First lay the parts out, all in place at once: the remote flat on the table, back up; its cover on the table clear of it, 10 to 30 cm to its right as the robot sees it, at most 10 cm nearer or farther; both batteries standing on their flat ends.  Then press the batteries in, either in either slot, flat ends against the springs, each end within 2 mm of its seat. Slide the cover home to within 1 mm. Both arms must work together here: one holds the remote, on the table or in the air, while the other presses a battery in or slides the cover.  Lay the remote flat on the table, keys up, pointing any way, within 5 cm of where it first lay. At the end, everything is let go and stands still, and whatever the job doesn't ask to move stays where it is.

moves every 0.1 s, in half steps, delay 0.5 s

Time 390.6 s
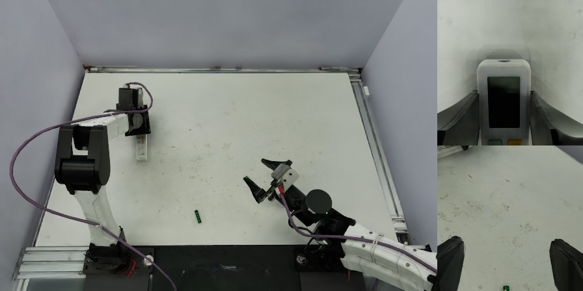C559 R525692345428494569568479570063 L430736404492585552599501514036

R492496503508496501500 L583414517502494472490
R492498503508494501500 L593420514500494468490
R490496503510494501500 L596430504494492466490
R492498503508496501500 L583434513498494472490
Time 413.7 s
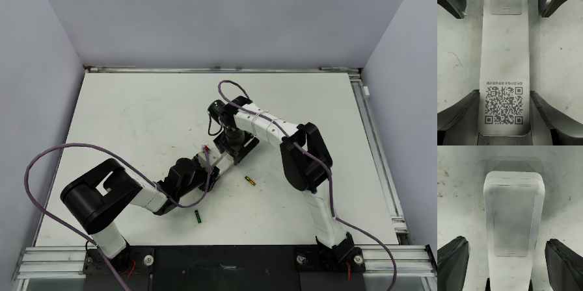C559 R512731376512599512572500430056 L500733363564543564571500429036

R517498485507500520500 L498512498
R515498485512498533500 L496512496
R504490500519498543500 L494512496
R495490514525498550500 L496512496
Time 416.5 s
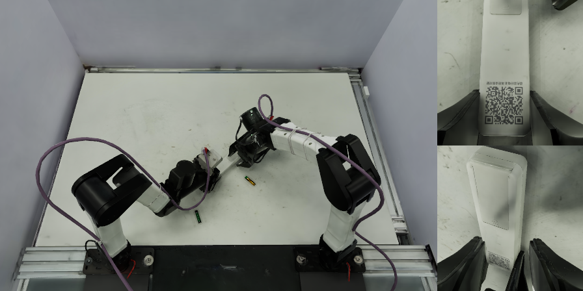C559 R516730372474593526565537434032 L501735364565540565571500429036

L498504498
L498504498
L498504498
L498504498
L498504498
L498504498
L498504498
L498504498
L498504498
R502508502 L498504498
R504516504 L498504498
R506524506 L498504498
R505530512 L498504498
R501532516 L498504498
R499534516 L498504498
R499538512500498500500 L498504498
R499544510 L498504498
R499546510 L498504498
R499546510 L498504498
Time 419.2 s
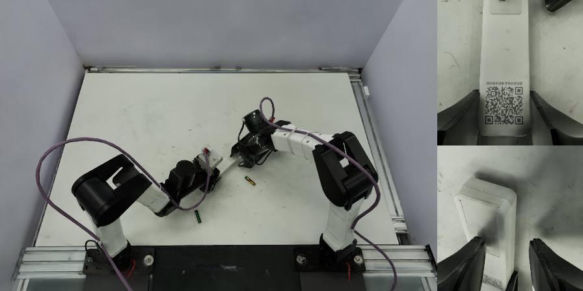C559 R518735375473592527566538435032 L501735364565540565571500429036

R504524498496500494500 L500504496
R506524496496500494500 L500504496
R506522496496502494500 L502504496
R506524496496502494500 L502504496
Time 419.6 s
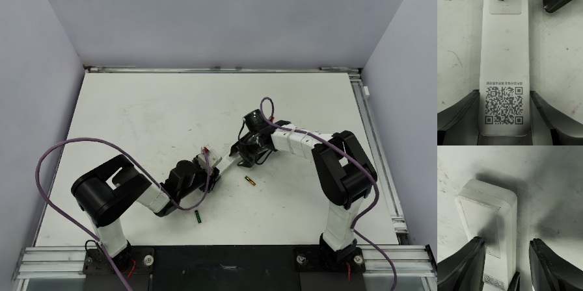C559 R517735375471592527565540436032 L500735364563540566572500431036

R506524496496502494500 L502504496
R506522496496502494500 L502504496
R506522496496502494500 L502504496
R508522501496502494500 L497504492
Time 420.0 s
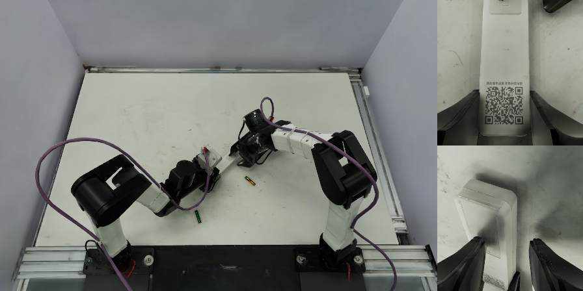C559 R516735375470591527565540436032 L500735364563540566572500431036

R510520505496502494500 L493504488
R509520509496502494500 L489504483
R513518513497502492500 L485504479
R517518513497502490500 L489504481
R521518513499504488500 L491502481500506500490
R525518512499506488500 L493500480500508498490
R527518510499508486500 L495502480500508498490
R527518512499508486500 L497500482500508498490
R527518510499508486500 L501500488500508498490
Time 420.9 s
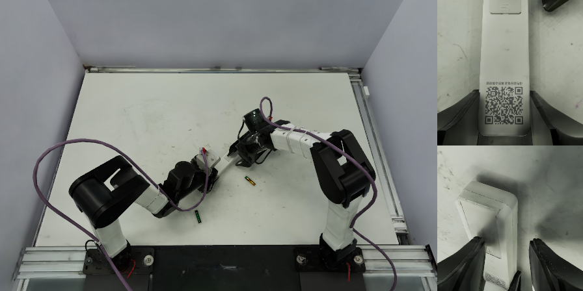C559 R515735375467591525566542437032 L498735363562541567574500432036

R526518508499508486500 L503504488498508500490
R526518506499508486500 L503504488498508500490
R526518506499508486500 L503504488498508500490
R526518506499508486500 L503504488498508500490
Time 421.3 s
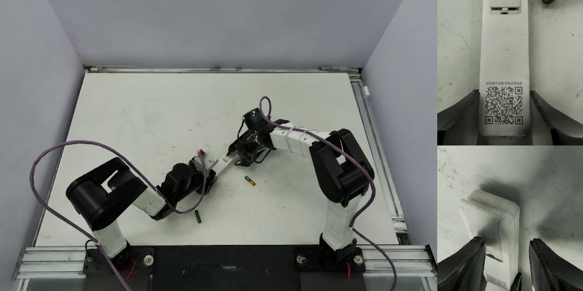C559 R514735376466591525566542437032 L497735362562541567574500432036

R526518506499508486500 L503502488498508500490
R526518506501508486500 L503504488498508500490
R526518506501508486500 L503504488498508500490
R526516506501506486500 L503504488498508500490
R524516505499506488500 L503504488498508500490
R524516504499506488500 L503504488498508500490
R524516504499506488500 L503504488498508500490
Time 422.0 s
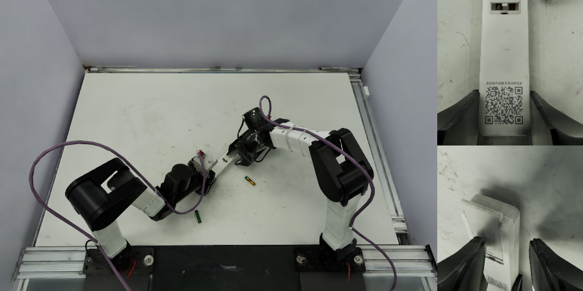C559 R514735376466591525566541437032 L497735362562541567574500432036

R522516501501506488500 L503504488498508500490
R518516499499504490500 L503504488498508500490
R516514499499504490500 L503504488498508500490
R516514497499504492500 L503504488498508500490
R514514497499504492500 L503504488498508500490
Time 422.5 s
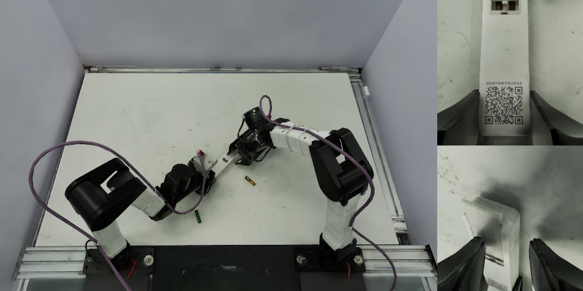C559 R515735377468591526565541437032 L497735362562541567574500432036

R514514497499504492500 L503504488498508500490
R514514497499504492500 L503504488498508500490
R514514497499504492500 L503504488498508500490
R514514497499504492500 L503504488498508500490
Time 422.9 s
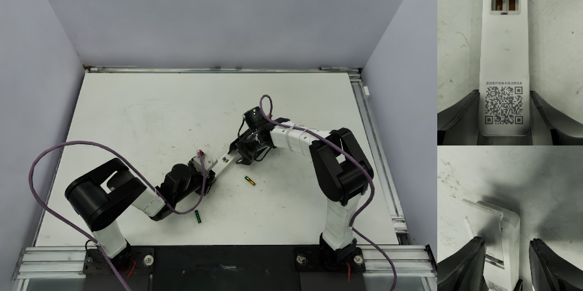C559 R516735378468591526565541437032 L497735362562541567574500432036

R514514497499504492500 L503504488498508500490
R514514497499504492500 L503504488498508500490
R514514497499504492500 L503504488498508500490
R510488493499504492500 L503504488498508500490
R505462488499504492500 L503504488498508500490
R501436482499504492500 L503504488498508500490
R492408473 L503504488498508500490
R482412475 L503504488498506500490
R473416478501498512500 L503504490498506500490
R461422484503494518500 L502504492498506500490
R455428485505494522500 L502504492498506500490
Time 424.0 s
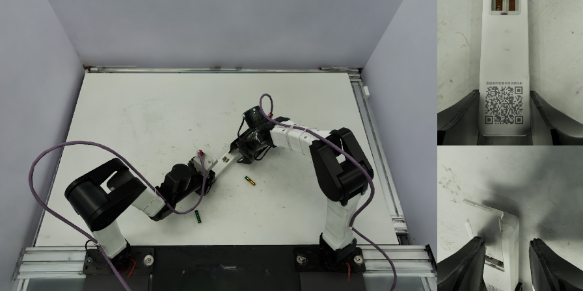C559 R518735378474593527566537435032 L497735361562541567573500432036

R460430503495494514515 L504504492
R467432522486494503515 L504504492
R469438522488494503511 L502504492
R487476511476494495500 L502504492
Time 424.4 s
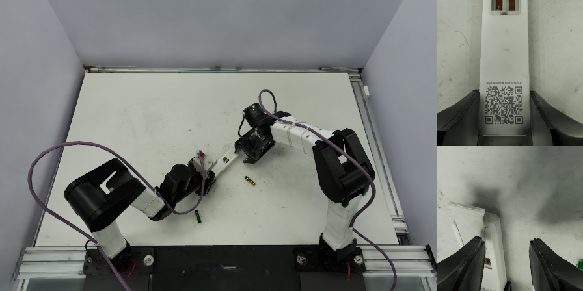C559 R522733376484596524567528432032 L497735361562541567573500432036

R509506487467494486500 L504504492
R508502493465494486500 L504504492
R504492494476494493500 L504504494
R505486488478494495500 L504504494
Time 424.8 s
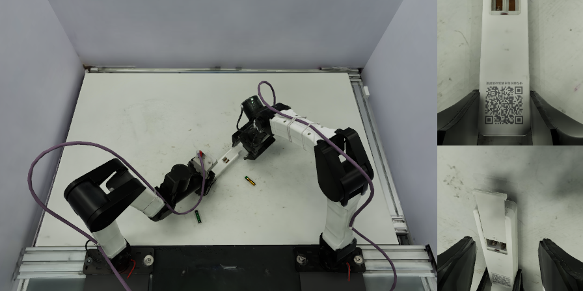C559 R518724383483595526567530432046 L497735361562541567573500432036

R503486484480494495500 L504504494
R498486494480496497500 L504504494
R498490498480496497500 L504504494
R502492494478496497500 L504504494
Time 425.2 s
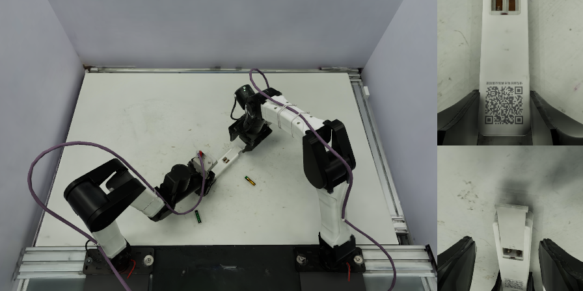C559 R520727386493599513569515429046 L497735361562541567573500432036

R501490492480496497500 L504504494
R499488486484496501500 L504504492
R495486480488496503500 L504504494
R491484479490496507500 L504504494
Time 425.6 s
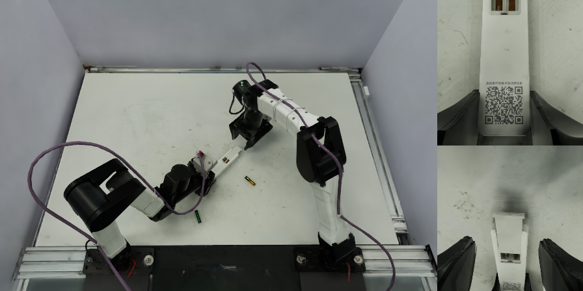C559 R522726387499600508570507429046 L497735361562541567573500432036

R487484485493498510500 L504504494
R485484489495498510500 L504504494
R485486489495498510500 L504504494
R485486489495498510500 L504504494
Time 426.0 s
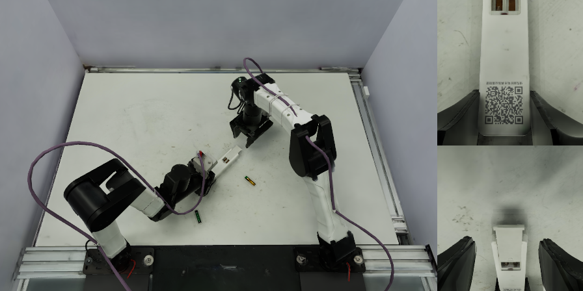C559 R523727388504600502570499429046 L497735361562541567573500432036

R485486491497498510500 L504504494
R486488495498498508500 L504504494
R490490497500498506500 L504504494
R494492500 L504504494
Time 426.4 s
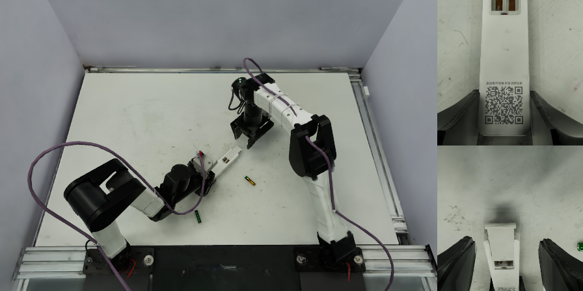C559 R524727387505600500571497429046 L497735361562541567573500432036

L504504494
L504504494
L504504494
L504504494
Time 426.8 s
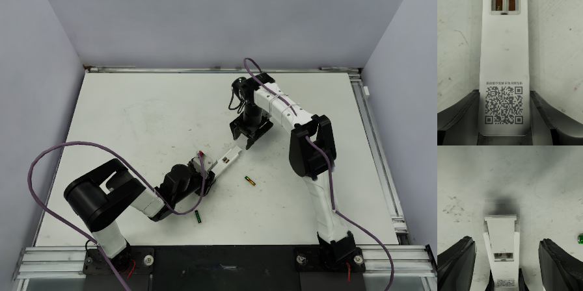C559 R523726386502600498571498430046 L497735361562541567573500432036

R494514498 L504504494
R486526495502496500500 L504504494
R484534495 L504504494
R484534499 L504504494
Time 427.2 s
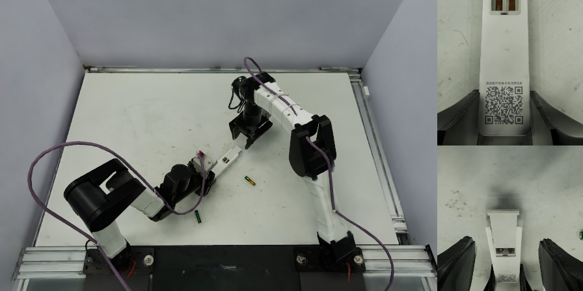C559 R522726386500600498571498430046 L497735361562541567573500432036

R482532501 L504504494
R482530501504496500500 L504504494
R484526501 L504504494
R486526503 L504504494
R490532501 L504504494
R494536500 L504504494
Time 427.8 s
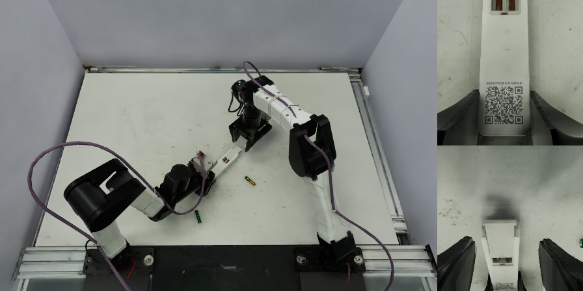C559 R522730385501600497572497431046 L497735361562541567573500432036

R494536498 L504504494
R494530500 L504504494
R494524500 L504504494
R494522500 L504504494
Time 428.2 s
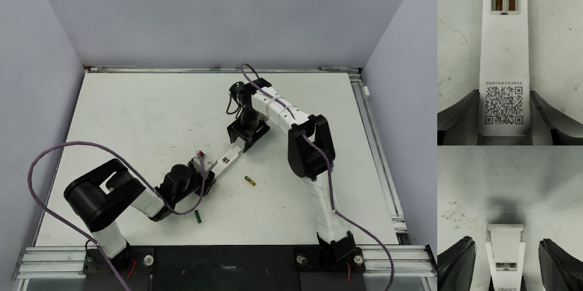C559 R520731386500600499572499431046 L497735361562541567573500432036

R494522500 L504504494
R494522498 L504504494
R496520498 L504504494
R498518496 L504504494
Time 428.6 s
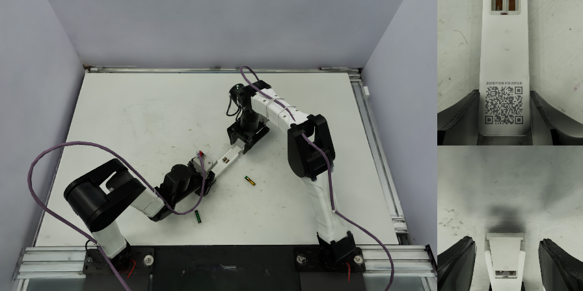C559 R520733385500600499573499431046 L497735361562541567573500432036

R500516498 L504504494
R502510500 L504504494
R504504502 L504504494
L504504494
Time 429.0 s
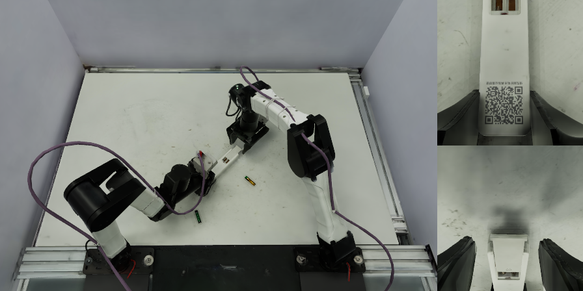C559 R520733386500600500573500431046 L497735361562541567573500432036

R502496502 L504504494
R502496502 L504504494
L504504494
L504504494
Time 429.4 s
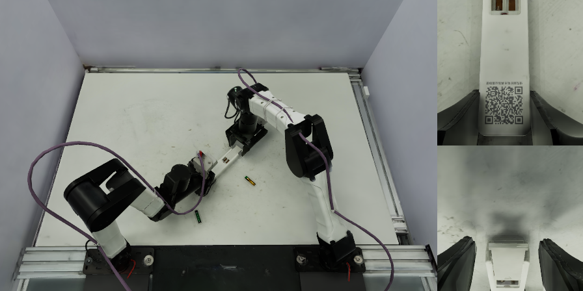C559 R519736385500600498573499432046 L497735361562541567573500432036

L504504494
L504504494
L504504494
L504504494
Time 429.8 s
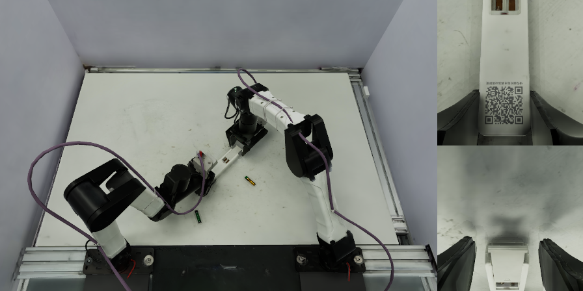C559 R520736385501600499573498432046 L497735361562541567573500432036

R500496500500500500462 L504504494
R500496500500500500462 L504504494
R500496500500500500472 L504504494
R500496500500500500486 L504504494
R500496500500500500486 L504504494
R500496500500500500486 L504504494
L504504494
L504504494
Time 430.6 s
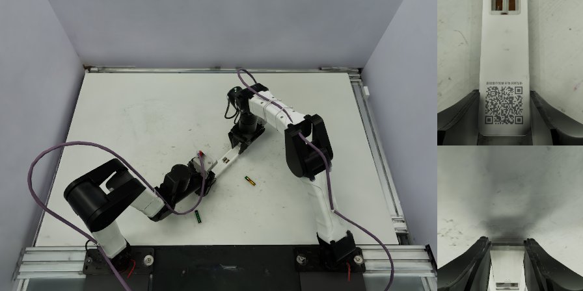C559 R520736385501600499573498432023 L497735361562541567573500431036

L504504494
L504504494
L504504494
L504504494
L504504494
L504504494
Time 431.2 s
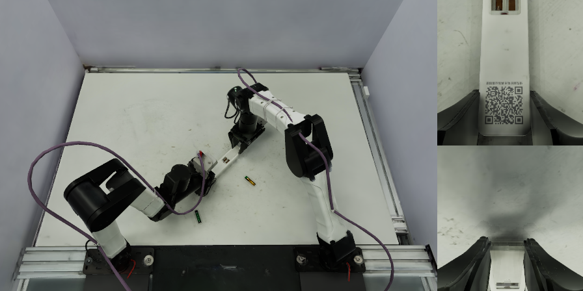C559 R520736385501600499573498432023 L497735361562541567573500431036

L504504494
L504504494
L504504494
L504504494
L504504494
R506472506 L504494494498504498520
R509442511 L504486494498504498520
R509444511 L504486494498504498520
R536450498 L506486496
R563464482492498498490 L508484502
R569468480492498498490 L510484505504502496500
R583464479 L502468498504502494500
R586464475 L497452492504502494500
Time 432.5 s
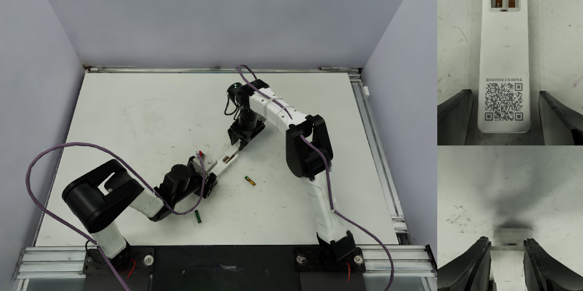C559 R518728388499600502573502432023 L496735360562543565572500431055

R592472468 L491436487504502494500
R569478484508496504490 L496436498508500493500
R567484492510496505490 L502416506513498489500
R568490494512496505490 L507394514519498483500
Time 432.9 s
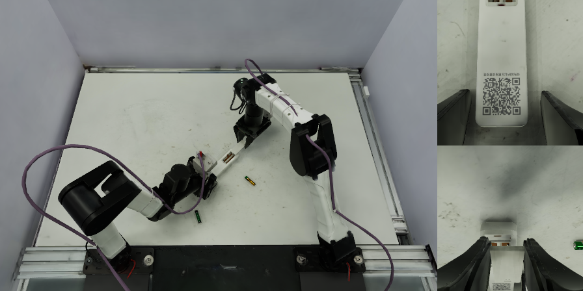C559 R527727386502600497572497431023 L496735359562544565572500431055

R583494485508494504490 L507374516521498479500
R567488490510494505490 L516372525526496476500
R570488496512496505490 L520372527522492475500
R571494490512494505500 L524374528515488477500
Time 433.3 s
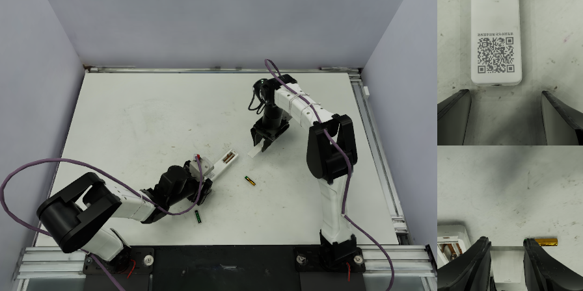C559 R540724381502600495571495430023 L491735353560553559570499429055

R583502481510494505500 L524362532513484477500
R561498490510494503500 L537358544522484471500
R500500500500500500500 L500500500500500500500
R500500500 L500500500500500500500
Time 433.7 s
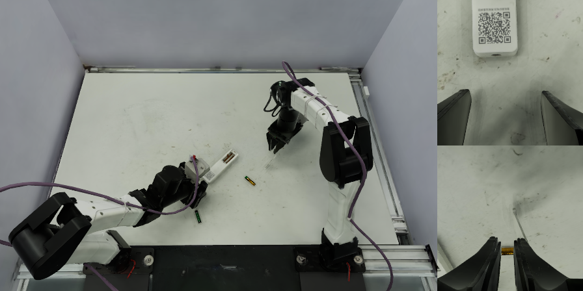C559 R551724378502600495571495430006 L486731348559558557570499429055

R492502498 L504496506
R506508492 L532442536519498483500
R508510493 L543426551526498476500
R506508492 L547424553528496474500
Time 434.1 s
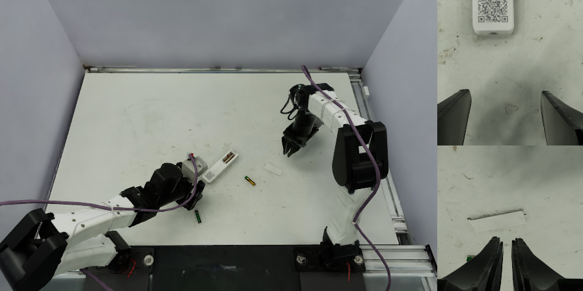C559 R561725375502600494571495430006 L484727344555563554572496431055

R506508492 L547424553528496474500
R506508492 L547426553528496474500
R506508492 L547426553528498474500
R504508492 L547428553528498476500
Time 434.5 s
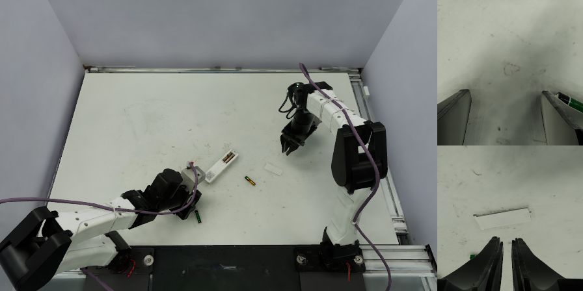C559 R559723376502600496572496431006 L478736338549574546572496430055

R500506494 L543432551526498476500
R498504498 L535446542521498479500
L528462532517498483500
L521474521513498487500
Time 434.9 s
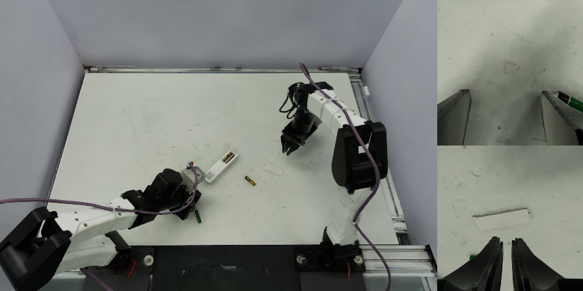C559 R560724376502600496572496431006 L479735338549574546572496430055

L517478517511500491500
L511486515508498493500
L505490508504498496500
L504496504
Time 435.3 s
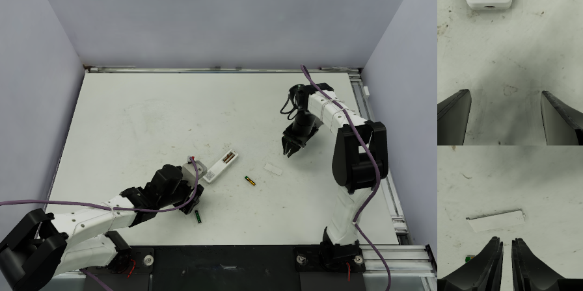C559 R560725375502600494572494430006 L482730342553568550571496430055

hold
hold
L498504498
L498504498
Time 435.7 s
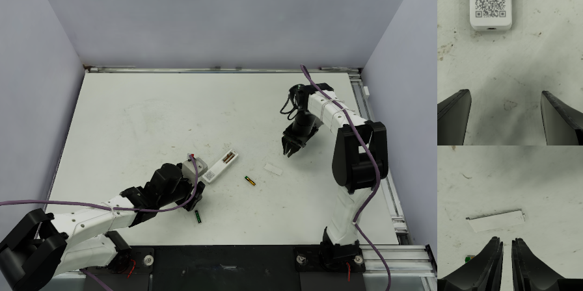C559 R560725375502600494572494431006 L484727344556563554571496430055

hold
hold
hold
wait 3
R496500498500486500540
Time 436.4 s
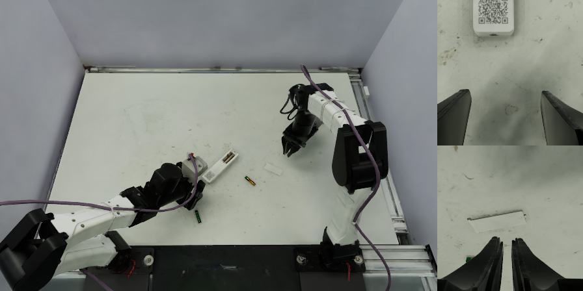C559 R560725375502600494572495431006 L485726345556562555572496431055

R492502496500470502540
R490504493500456502531
R486504495500446502500
R482506495500440502500
R480508495500438502500
R482506499502438502500
R484504501504440502500
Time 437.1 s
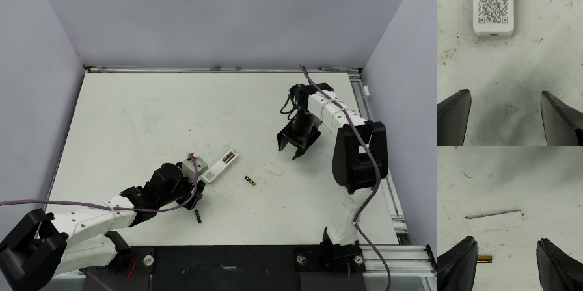C559 R561725375502600495576495435044 L485726345556563555572496431055

R484504501504440502500
R484506501502438502500
R484506501502438502500
R484508499502438502500
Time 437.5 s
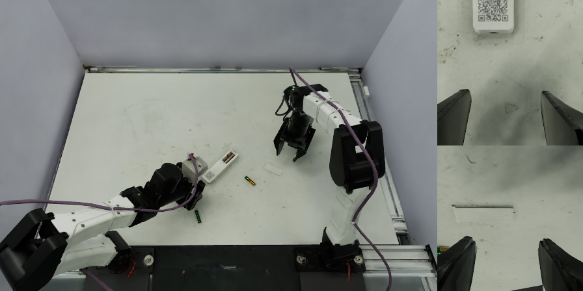C559 R559725373502600494590496457046 L484727345555563554572496431055

R484508501502438502500
R482508499502438502500
R482508497502438500500
R484510497500438500500
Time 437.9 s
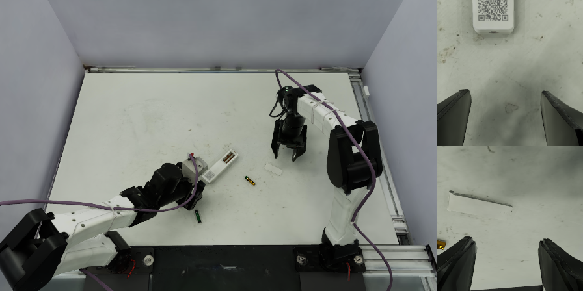C559 R557726372502600496599498483046 L484727345555563554572496431055

R484510495500438500500
R486510497500438500500
R486510497500438502500
R486510497502438502500
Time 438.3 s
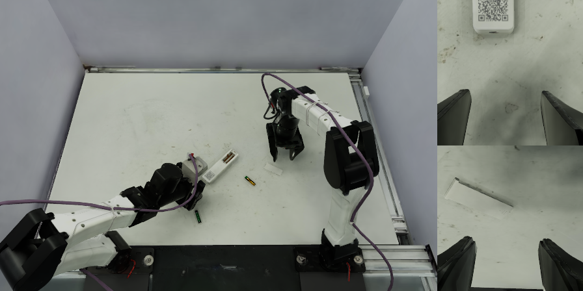C559 R554726371501600497599499515046 L484727345555563554572496431055

R484510497502440502500
R482508497502440502500
R480502499504438504500
R480500499504438504500
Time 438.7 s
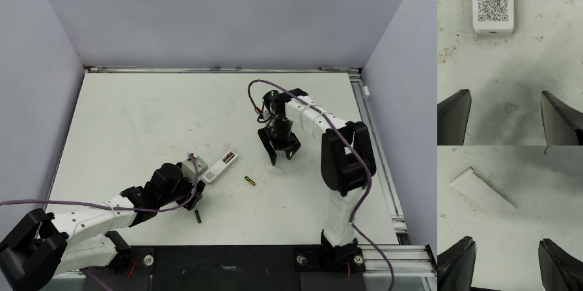C559 R552727370501600497591500542046 L484727345555563554572496431055

R482498499504438504500
R482494501506438504500
R484490503506454504500
R488488505506470504500
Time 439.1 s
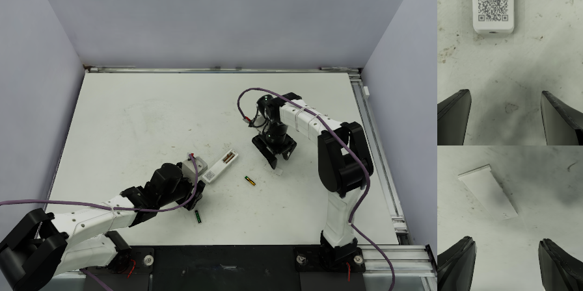C559 R551729369502600496576501565046 L484727345555563554572496431055

R490482507508484504500
R492482507508492504500
R492482505508496504500
R492482505508498504500
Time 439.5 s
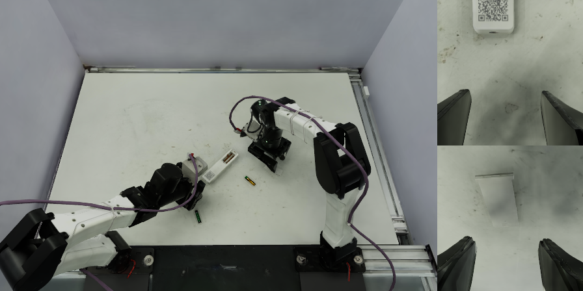C559 R549731367502600496555502583046 L484727345555563554572496431055

R492482505506498504500
R492486503
R494494502
R496498500
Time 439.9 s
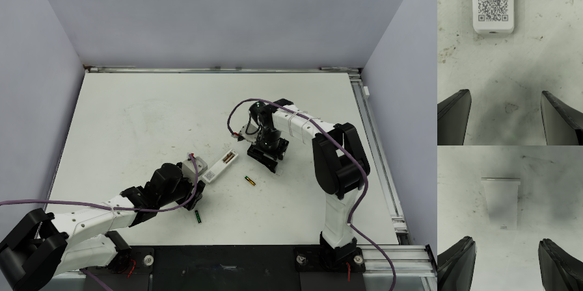C559 R549732368502600496550502586046 L484727345555563554572496431055

hold
hold
hold
R496516500500500500490
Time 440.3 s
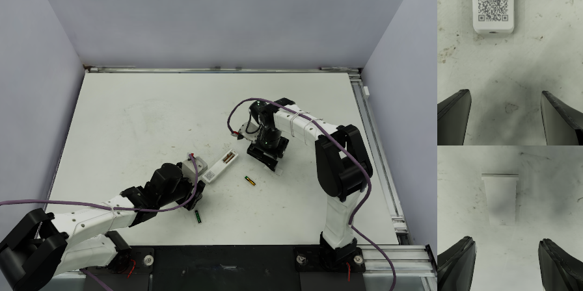C559 R548729368501600499549501587046 L484727345555563554572496431055

R494528498500500500490
R494538498502498500493
R496542494
R498542494
R498536498
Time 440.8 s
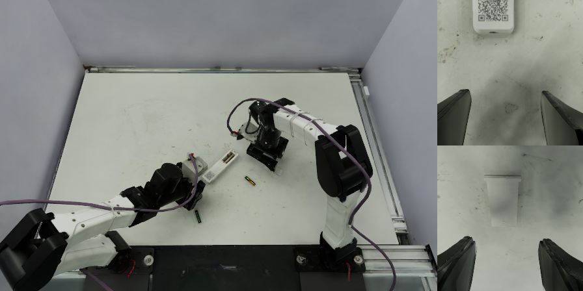C559 R548730368500600499549501587044 L484727345555563554572496431055

R500536500
R502534498
R504536496
R504540492494502496500
